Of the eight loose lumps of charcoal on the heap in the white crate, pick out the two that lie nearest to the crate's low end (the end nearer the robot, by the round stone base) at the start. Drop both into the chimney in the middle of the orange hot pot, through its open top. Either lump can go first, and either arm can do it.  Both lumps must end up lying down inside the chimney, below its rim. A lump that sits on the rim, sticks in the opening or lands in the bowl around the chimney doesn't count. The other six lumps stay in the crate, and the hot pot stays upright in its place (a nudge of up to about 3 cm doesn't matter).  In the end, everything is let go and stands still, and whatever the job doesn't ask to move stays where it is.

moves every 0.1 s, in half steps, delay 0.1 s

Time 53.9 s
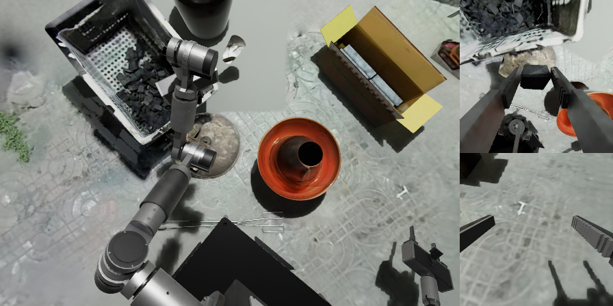C584 R685764201545569556577501437092e609718100 L478715318502600500590499544036e473687271 E500543

L618500445504514502490
L616498446503512500490
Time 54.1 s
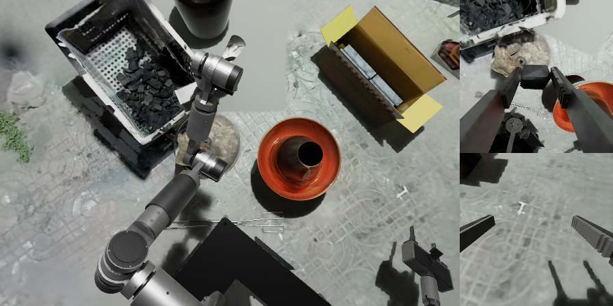C584 R685764201545569556577501437092e609718100 L491715312501600502592498539036e481688267 E500543

L618498445503514500490
L616498446504514502490
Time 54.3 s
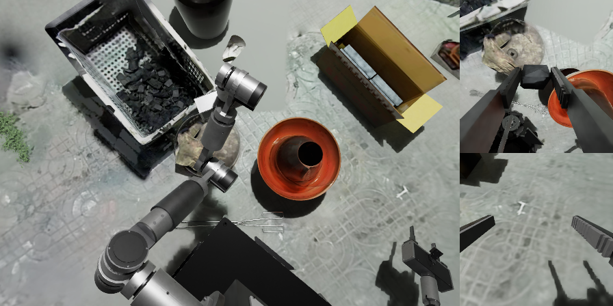C584 R685764201545569556577501437092e609718100 L503715306501600503594498535036e488688262 E500543

L615500447504514502490
L616498446503514500490
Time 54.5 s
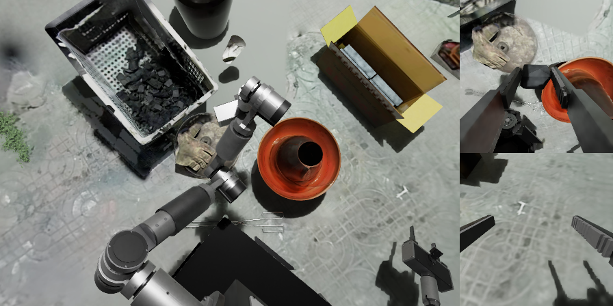C584 R685764201545569556577501437092e609718100 L516714300500600504595499530036e495688256 E500543

L616498446503514500490e567476443
L616498446504514502490e562470444
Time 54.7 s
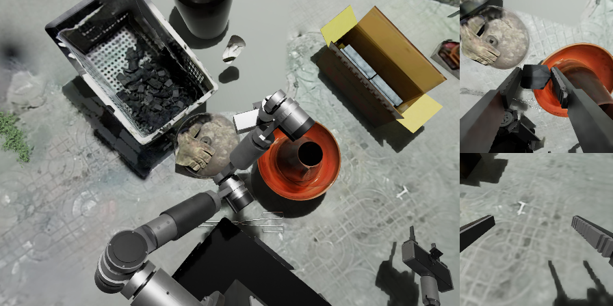C584 R685764201545569556577501437092e609718100 L528714294500600505597499525036e502686251 E500543

L616496446504512502490
L616496446504514502490
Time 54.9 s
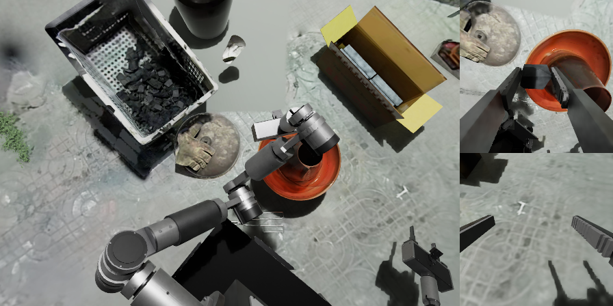C584 R685764201545569556577501437092e609718100 L541714289499600506598499520036e508682245 E500543

L601498453503512500490
L589498458503510500490
